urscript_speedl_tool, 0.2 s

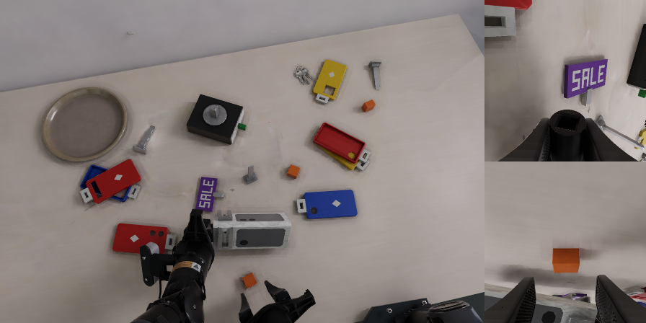R 27 717 19, -28 76 58, -90 0 -44, 44. L -80 705 141, 8 72 69, 4 -70 72, 24. Camera 764, 0 92 38, 100 0 0

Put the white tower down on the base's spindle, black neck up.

speedl(in_tool([0.000, 0.000, 0.000, 0.00, 0.00, 0.00]), a=5) # right
rq_move(140) # right
speedl(in_tool([-0.004, 0.079, -0.063, -0.05, -0.05, 0.14]), a=5) # left
rq_move(255) # left
